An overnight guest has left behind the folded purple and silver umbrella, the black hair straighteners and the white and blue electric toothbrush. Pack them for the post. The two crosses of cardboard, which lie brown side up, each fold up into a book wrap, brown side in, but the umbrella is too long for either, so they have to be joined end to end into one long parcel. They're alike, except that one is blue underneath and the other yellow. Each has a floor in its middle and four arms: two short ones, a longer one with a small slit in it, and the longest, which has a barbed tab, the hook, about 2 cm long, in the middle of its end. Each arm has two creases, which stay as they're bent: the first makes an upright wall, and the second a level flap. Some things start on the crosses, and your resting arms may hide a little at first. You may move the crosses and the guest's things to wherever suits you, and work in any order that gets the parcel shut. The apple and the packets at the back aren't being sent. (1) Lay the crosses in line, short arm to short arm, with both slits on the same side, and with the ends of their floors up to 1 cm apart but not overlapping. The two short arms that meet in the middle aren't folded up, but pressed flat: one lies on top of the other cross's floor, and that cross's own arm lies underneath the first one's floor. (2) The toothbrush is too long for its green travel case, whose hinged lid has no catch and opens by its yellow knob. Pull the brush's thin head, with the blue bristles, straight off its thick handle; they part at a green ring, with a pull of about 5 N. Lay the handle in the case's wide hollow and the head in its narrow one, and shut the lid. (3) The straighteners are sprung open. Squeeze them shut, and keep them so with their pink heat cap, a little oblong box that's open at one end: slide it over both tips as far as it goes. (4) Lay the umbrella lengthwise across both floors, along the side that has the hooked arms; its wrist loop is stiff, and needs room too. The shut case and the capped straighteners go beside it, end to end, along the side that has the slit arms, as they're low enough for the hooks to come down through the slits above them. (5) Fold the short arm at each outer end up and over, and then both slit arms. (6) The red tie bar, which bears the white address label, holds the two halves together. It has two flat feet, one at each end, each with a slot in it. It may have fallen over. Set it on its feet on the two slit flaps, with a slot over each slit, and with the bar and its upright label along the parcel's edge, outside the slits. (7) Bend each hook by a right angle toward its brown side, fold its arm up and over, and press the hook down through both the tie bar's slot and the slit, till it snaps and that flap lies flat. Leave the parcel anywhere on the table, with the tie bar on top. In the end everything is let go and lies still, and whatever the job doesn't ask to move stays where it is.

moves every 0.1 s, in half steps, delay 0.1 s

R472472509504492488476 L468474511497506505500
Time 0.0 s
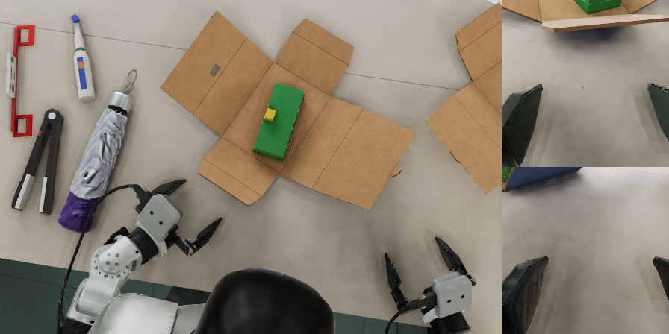C578 R563726269469531590595503532082e552701190 L481728287567539563570495429082e438699217

R446444520510484478476 L435448521494512513500
R423426528513478468482 L413426529493514517500
R417426530515476468494 L405418531492512515500
R424444525513480470500 L413424531494510513500
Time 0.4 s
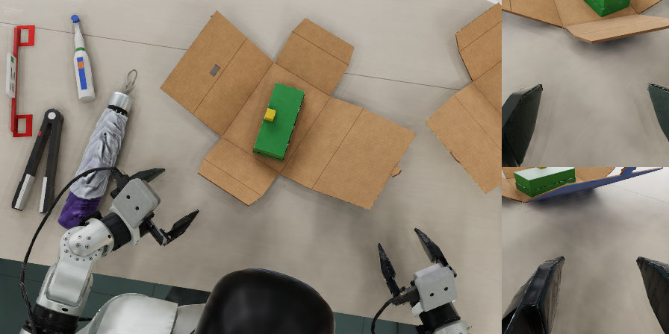C578 R554717273464530589591489540056e553700189 L471721290569547556564497423082e431693221

R433462520510482473500 L420432531496508512500
R443474519509484476500 L427440528497506509500
R445484518510484478500 L428442526497506509500
R445490518510484478500 L427440526497506509500
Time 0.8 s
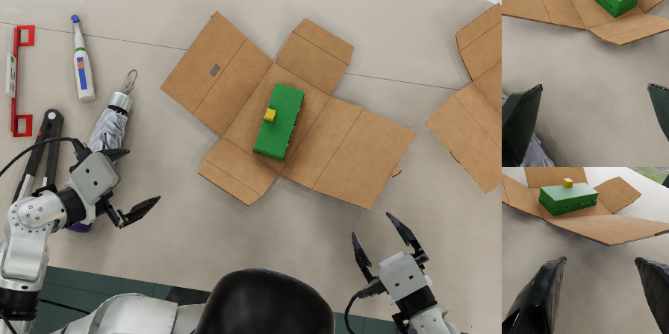C578 R543710277459530586583473548054e555700191 L459710294569554548558498418082e425685228

R444496516510486478500 L428440526497506511500
R435500519510482473500 L450456521500502506500
R425504523511480471500 L473472513
R420512524513478468500 L486486509504496501500
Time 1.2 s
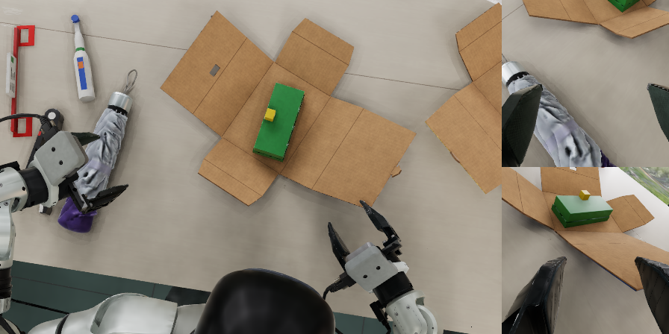C578 R533709280455530584573458554054e557702196 L450703296569559543554498416082e422679233

R419522523512478467500 L492488509505496503500
R423532521513480468500 L492488507505496503500
R433540520510482472500 L492488507
R444538516507486477500 L494492506
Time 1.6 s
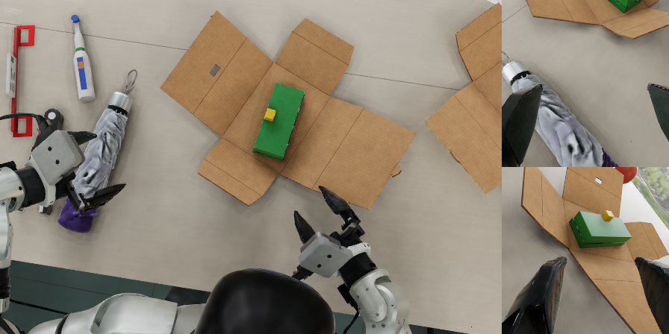C578 R520712285450532581557441558054e559706205 L450702297568559544555499416082e422679233

R465524508506490485500 L495496504
R472518505505492490500 L497498503
R475516506505492490500
R472514509507492489500
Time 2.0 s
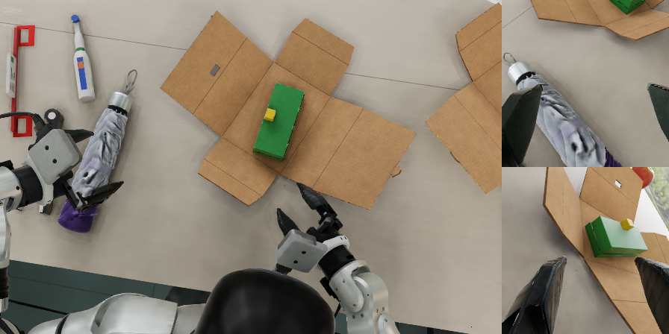C578 R514717287449535578547435560054e558707210 L449702297568558545555500417082e422679233

R475512508506494492500
R479508507506494492500
R481506506504496494500
R481504506504496494500
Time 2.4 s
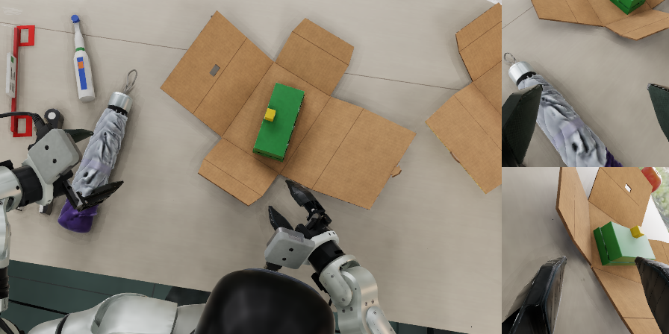C578 R511719288448536577542432560054e557709213 L449702297567558545556500417082e422679233

R481506506504496494500
R483504506504496494500
R489502504505496496500
R492498503
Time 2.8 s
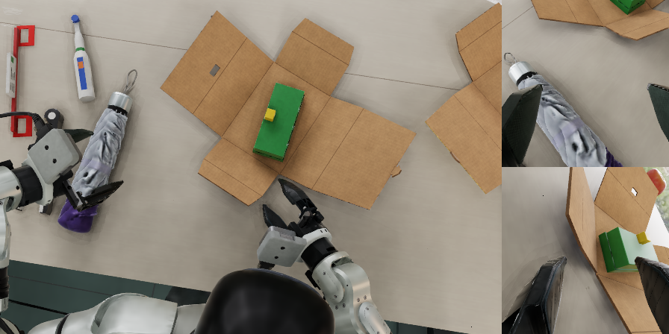C578 R508721289447537577539430560054e556709214 L449702297567558545556500417082e422679233

R494494502
R496494501
R496494501
R496494501
R496494501
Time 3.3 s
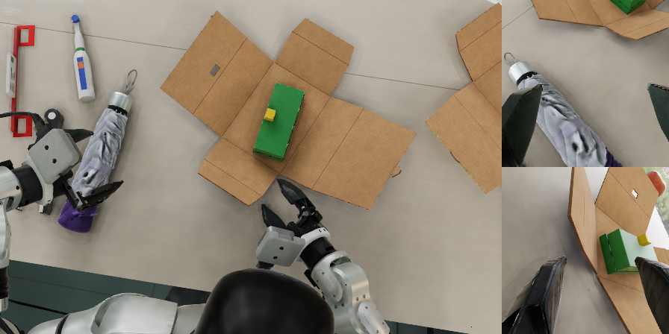C578 R508721289447536577538429560054e556709215 L449702297567558545556500417082e422679233

R498496501
hold
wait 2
R490502509
R483506518
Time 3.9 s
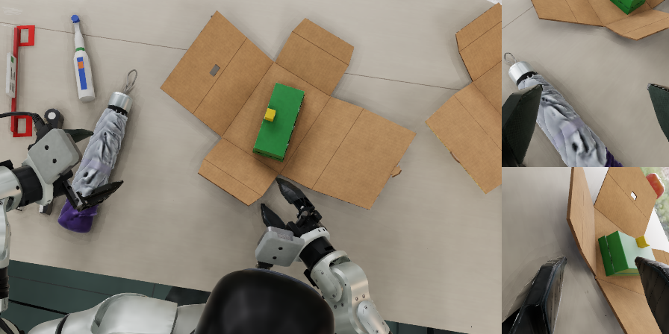C578 R507720289447535577538429559054e556709215 L449702297567558545556500417082e422679233

R482512521
R491514511
R495512510
R495512510
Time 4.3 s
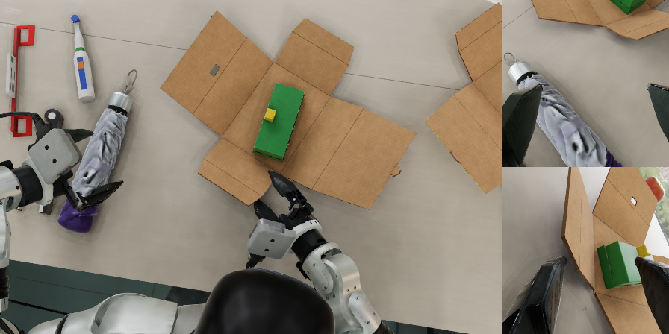C578 R505721292446535577538428559054e554711218 L449702297567558545556500417082e422679233

R492510515
R492512513
R492510513
R495512510
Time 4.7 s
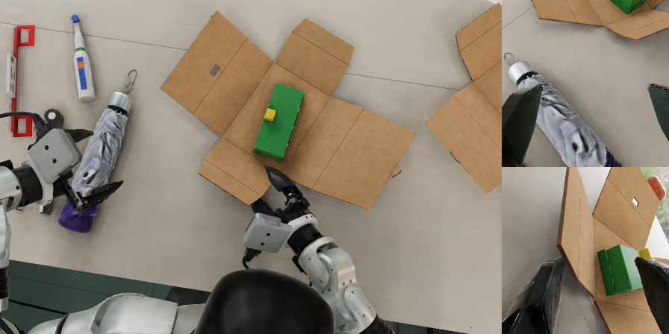C578 R503722294446535577538428559054e553711220 L449702297567558545556500417082e422679233

R496508508500500500460
R499506503500500500460
R498502501500500500460
R501500502500500500479
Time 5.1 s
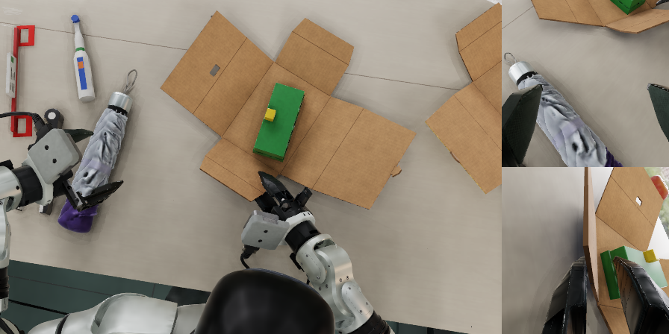C578 R503723295447535577537428559021e552711221 L449702297567558545556500417082e422679233

R501500502500500500495
hold
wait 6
R506496494500490500498
R510492486500480500498
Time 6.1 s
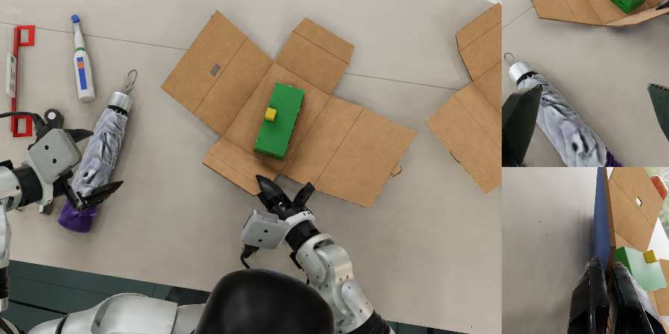C578 R503723295446535577537428559003e553711222 L449702297567558545556500417082e422679233

R516492478500466500498
R514494472499458503498
R517494473499452503498
R517494475499452504498
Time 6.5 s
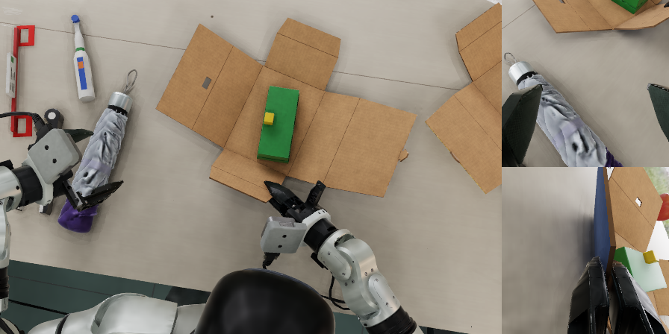C578 R506723292434537565524428565003e560707223 L449702297567558545556500417082e422679233

R520494479499452504498
R522496482499454504498
R523496486499454503498
R526496489499456503498
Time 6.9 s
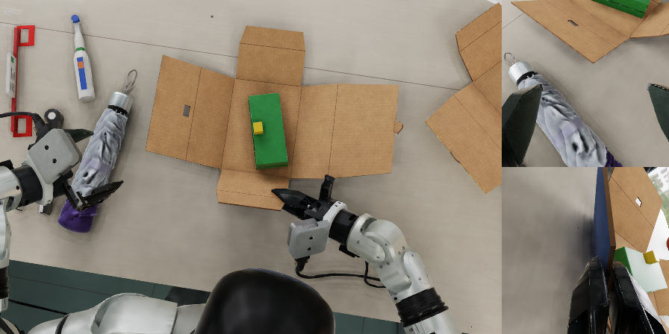C578 R509722289418537544505428569003e565701229 L449702297567558545556500417082e422679233

R527498491499456503498
R525498494499456503498
R522504495499464504498
R520508498499474503498
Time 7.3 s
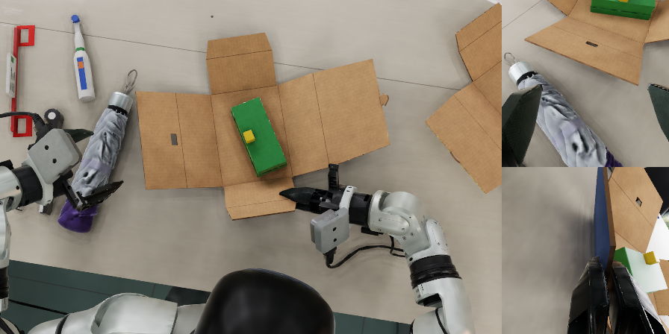C578 R512722288409537520485428568003e564698239 L449702297567558545556500417082e422679233

R516508499499488503518
R513504502498496501518
R509500503498502501514
R508496506
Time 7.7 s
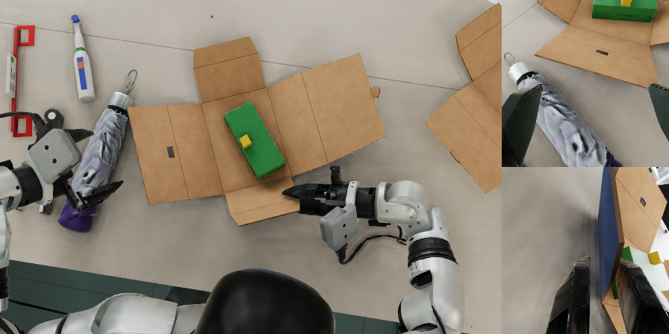C578 R513724287407536511480428567019e561697245 L449702297567558545556500417082e422679233

R506494506
R506496506
R504496505
R517492501
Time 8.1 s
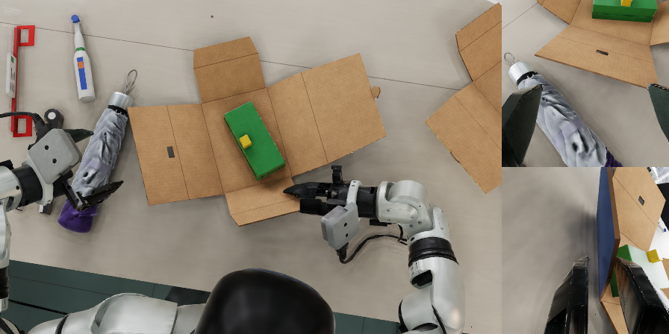C578 R514723288407536511481429567020e561696245 L449702297567559545556500417082e422679233

R527490499
R531488498
R525490498
R522492497
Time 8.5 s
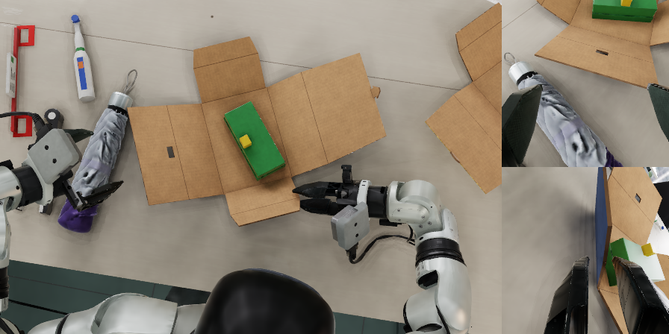C578 R518722288407536512481429567020e563695245 L449702297567559545556500417082e422679233

R518494498
R516494499
R516494499
R518494498
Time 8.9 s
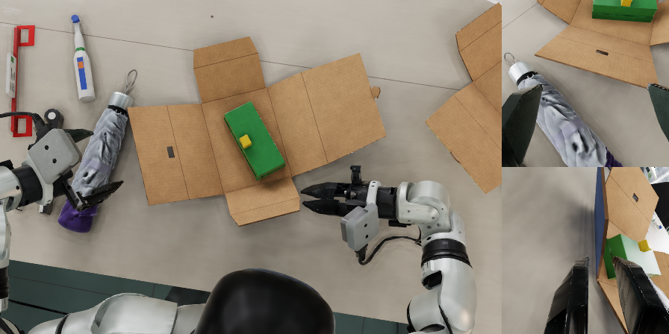C578 R521721287407536511481428567020e563695245 L449702297567559545556500417082e422679233

R513496500
R506498500
hold
hold
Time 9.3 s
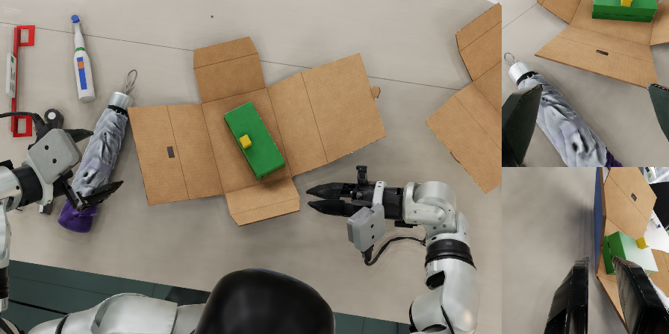C578 R522720287407535512481428567020e564694245 L449702297567559545556500417082e422679233

hold
hold
L503504508499500498472
L504506513499500496472
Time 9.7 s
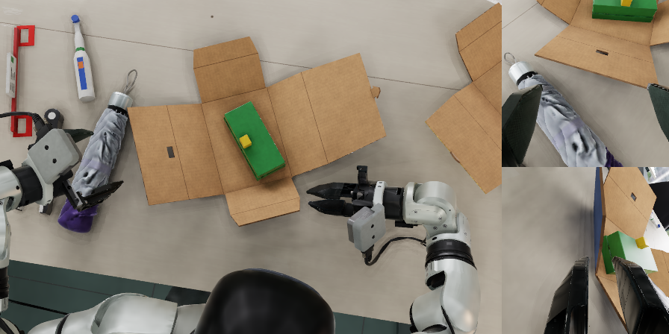C578 R522720287407535512481428567020e564694245 L449702297567558545556500417076e422679233

L508510518499500496460
L508512518498500494470
L511512520498500494460
L510514524497500492470
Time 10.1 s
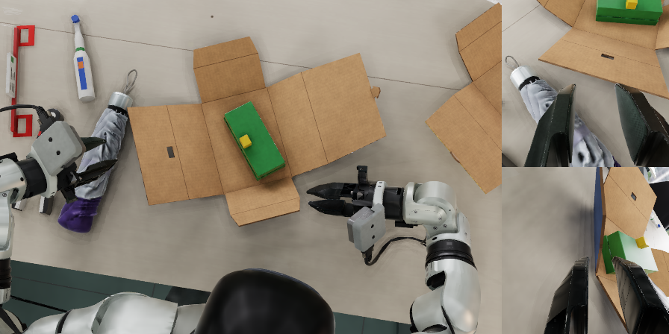C578 R522720287407536512481428567020e564694245 L450703301568557545556499417023e422679237

L518522541496498493485
L525530557494498494500
L530538566492498494500
L526540567489498499500
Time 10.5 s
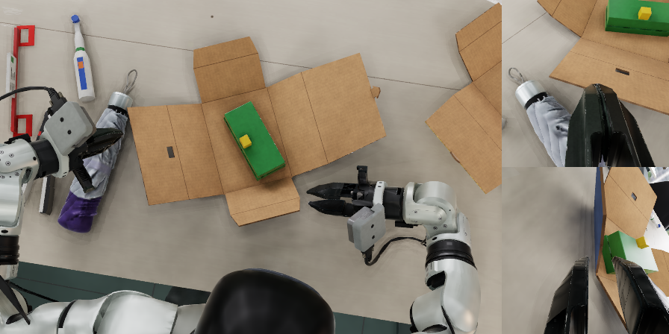C578 R522720287407536512481428567020e564694245 L454706309570555545556497417000e422680244

L521538565487496506500
L517536558487496511500
L508532537488496508500
L499528530491496511500
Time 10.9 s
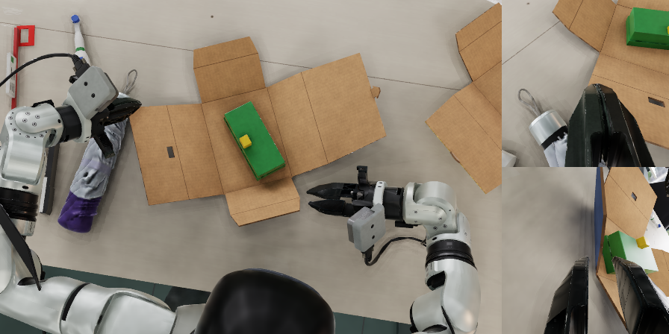C578 R522720287407536512481428567020e564694245 L458710321569558543557495418000e425680257

L493518530494496515500
L494508532496496514500
L492506526496496514500
L494506519497496511500
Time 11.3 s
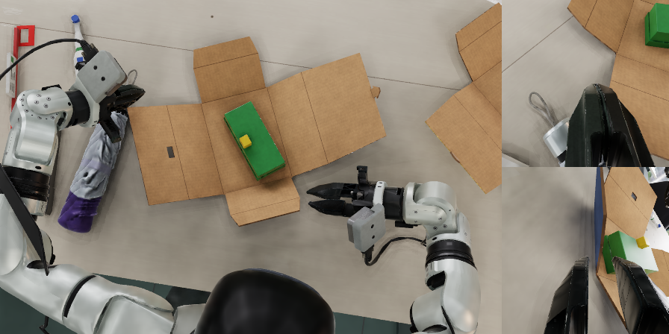C578 R522720287407536512481428567020e564694245 L458712327564563543559496419000e428680263

L497502518499498509500
L497500518501498508500
L499500517500498506500
L499502517498498507500
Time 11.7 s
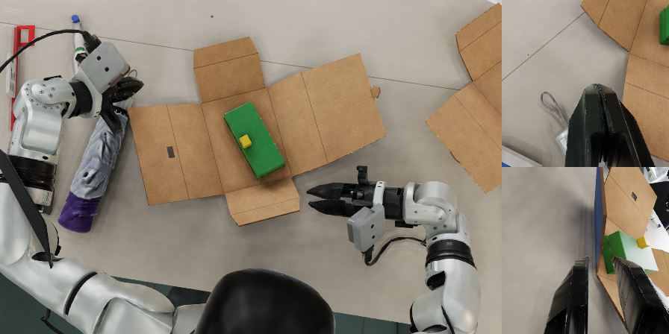C578 R522720287407536512481428567020e564694245 L458713330560567544560499420000e430680266

L502500512
L500500506
hold
L503494501
